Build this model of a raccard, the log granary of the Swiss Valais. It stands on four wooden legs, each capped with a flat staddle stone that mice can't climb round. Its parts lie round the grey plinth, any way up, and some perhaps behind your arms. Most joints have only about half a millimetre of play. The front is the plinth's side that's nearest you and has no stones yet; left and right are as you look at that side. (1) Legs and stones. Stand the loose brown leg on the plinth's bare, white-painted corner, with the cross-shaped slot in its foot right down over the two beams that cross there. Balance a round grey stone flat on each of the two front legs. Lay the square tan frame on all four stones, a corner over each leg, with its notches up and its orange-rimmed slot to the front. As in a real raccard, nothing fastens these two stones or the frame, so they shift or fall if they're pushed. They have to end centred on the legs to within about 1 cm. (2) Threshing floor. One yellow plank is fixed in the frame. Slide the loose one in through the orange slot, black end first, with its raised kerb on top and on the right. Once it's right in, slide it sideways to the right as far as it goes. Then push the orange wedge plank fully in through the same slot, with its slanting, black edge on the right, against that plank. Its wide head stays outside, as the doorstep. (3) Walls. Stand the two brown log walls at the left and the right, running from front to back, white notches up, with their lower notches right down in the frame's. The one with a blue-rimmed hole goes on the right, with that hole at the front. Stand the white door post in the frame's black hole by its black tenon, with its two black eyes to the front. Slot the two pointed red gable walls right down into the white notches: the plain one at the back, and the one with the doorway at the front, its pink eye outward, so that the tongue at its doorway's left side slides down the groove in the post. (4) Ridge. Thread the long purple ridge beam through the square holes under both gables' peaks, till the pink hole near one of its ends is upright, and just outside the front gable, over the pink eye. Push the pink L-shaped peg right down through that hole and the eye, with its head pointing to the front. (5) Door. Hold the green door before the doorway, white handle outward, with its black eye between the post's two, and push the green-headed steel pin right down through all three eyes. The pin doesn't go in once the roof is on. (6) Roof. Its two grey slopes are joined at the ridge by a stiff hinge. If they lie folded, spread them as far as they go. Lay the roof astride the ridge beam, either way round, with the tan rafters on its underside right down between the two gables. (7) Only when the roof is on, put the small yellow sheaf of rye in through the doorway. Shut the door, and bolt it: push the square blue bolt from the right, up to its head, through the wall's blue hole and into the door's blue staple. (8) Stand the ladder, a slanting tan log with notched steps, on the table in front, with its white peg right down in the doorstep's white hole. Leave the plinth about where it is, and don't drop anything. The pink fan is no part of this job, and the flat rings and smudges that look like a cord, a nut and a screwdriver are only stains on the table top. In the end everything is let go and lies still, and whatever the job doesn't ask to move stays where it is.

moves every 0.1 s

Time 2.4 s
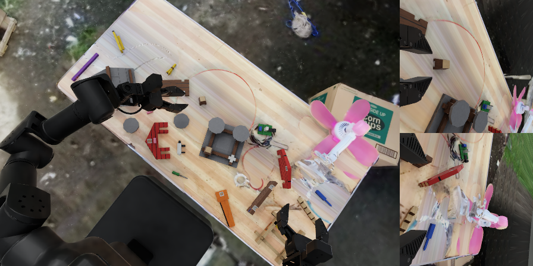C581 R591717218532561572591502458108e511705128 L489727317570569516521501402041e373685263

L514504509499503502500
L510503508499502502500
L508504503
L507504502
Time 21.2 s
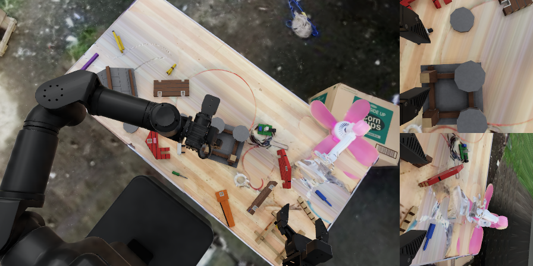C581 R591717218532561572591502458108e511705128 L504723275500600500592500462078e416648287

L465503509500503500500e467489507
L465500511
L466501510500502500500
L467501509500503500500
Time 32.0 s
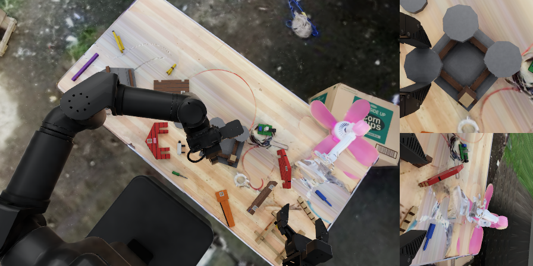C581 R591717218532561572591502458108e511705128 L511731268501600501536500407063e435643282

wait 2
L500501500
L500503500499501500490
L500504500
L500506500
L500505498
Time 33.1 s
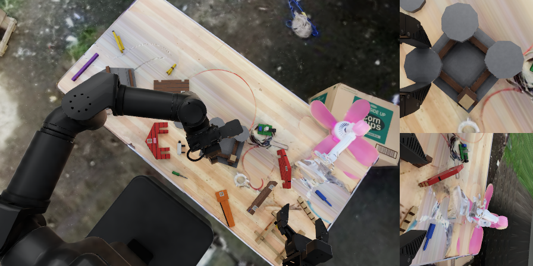C581 R591717218532561572591502458108e511705128 L511733268501600500536500407063e435644282

hold
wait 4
L500500499500500500522
L500500500500500500522
L500500500500500500519
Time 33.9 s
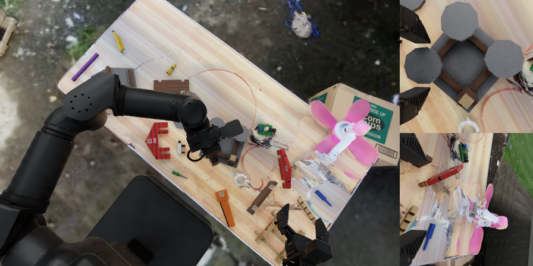C581 R591717218532561572591502458108e511705128 L511733268501600500536499407077e435644282

L500500499500500500508
hold
hold
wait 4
L500498500
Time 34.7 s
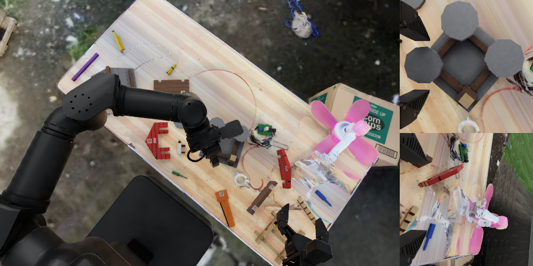C581 R591717218532561572591502458108e511705128 L511733268501600500536499407084e435644282

L500497500
L500493501
L500489502
L500486503
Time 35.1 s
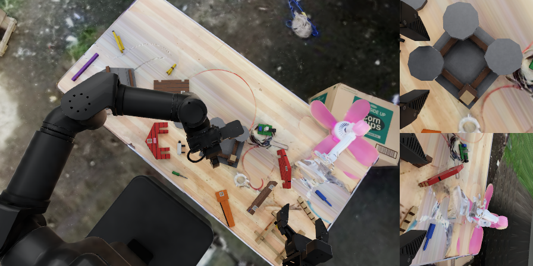C581 R591717218532561572591502458108e511705128 L511730267501600499536499407084e434642282

L500485504
L494483509
L489481514501499498500
L482489522502498496494
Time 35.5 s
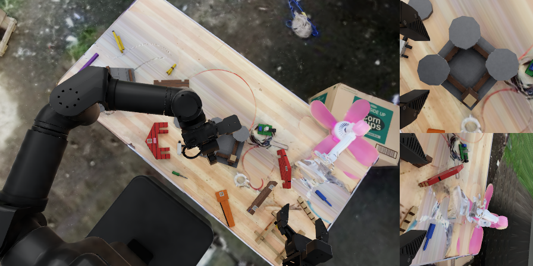C581 R591717218532561572591502458108e511705128 L508724271502600500536499407084e429639284

L477498525503497495494
L475502525502497496495
L475503522501498495500
L475503523502498494500
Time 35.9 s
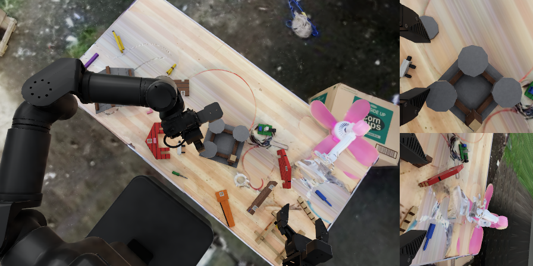C581 R591717218532561572591502458108e511705128 L499725280509600504539500408079e416640288

L474504523502497494500
L475504522502498495500
L474504523502498495500
L476504521502498495500
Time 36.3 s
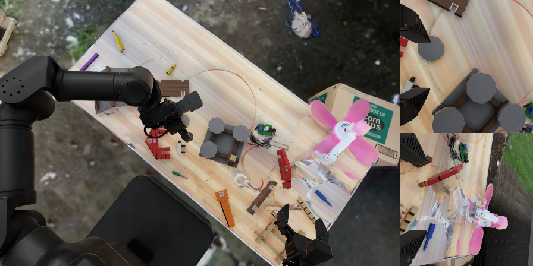C581 R591717218532561572591502458108e511705128 L487727292517598509543501410079e399642289

L485503512501498497500
L490505509500499498500
L490507511501499498500
L488508513501498498500
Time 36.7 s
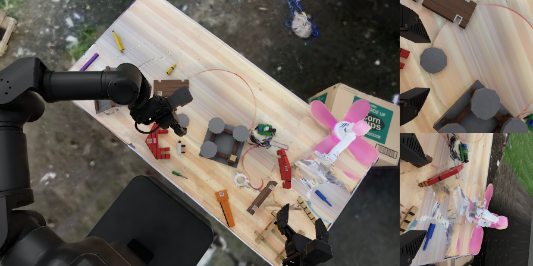C581 R591717218532561572591502458108e511705128 L483729297521597511544501410079e392643289

L492506508
L494503506
L498505503
L499507503
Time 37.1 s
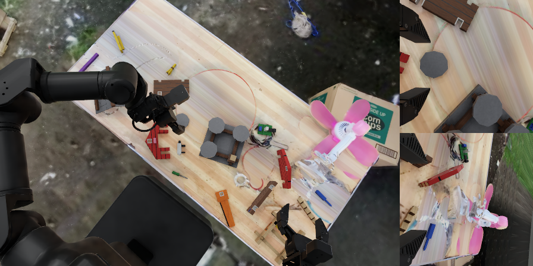C581 R591717218532561572591502458108e511705128 L481731298522597511545500411079e389644288

L500508502
L501508501
L501508501
L500507501
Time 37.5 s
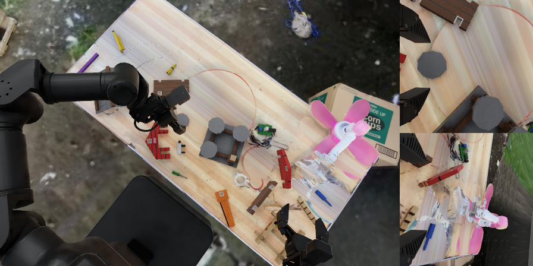C581 R591717218532561572591502458108e511705128 L482734299522597511545500411079e390645288

L499505501
L499503500
hold
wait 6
L502509501
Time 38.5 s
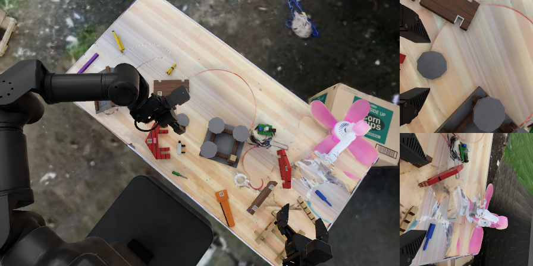C581 R591717218532561572591502458108e511705128 L482735299522597511545500411079e391646288

L503518502
L501515500
L501512501
L503512502
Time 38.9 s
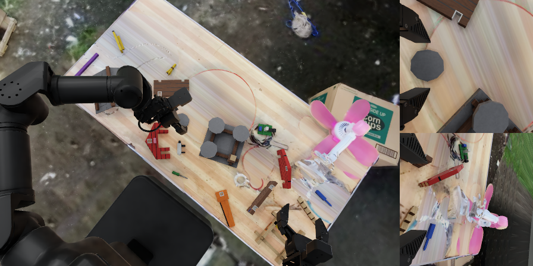C581 R591717218532561572591502458108e511705128 L483741300522597511545500411079e393648288

L502513501
L502511501
L501508501
L501507500
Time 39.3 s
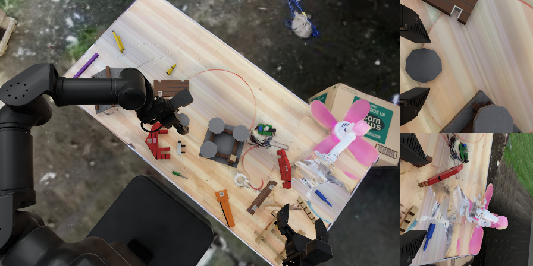C581 R591717218532561572591502458108e511705128 L484745300521597511545500411079e394650288

L501507501
L501507501
L501507501
L501505500
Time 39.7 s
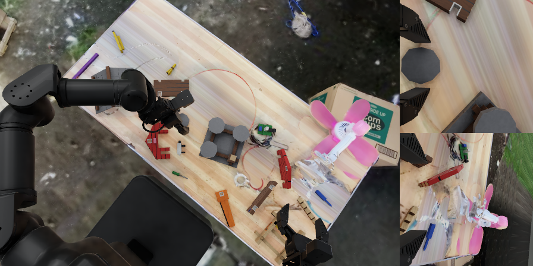C581 R591717218532561572591502458108e511705128 L484748300521597511545500411079e395651288

L500502500
hold
L500500500500500500460
L500500500500500500460
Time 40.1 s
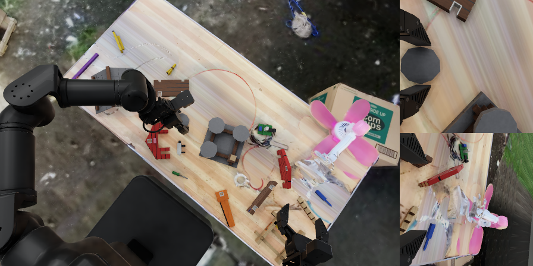C581 R591717218532561572591502458108e511705128 L484748300521597511545500411069e395651288

L500500500500500500460
L500500500500500500460
L500500500500500500460
L500500500500500500460
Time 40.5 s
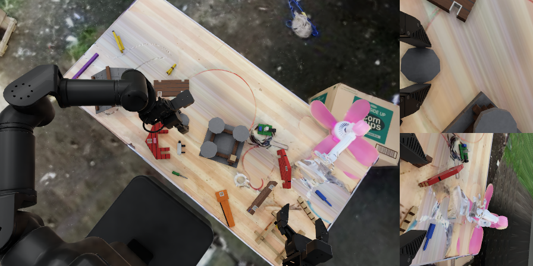C581 R591717218532561572591502458108e511705128 L484748300521597511545500411065e395651288

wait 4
L500491500
L500482500
L505467499501499499490
L510458497501498499490
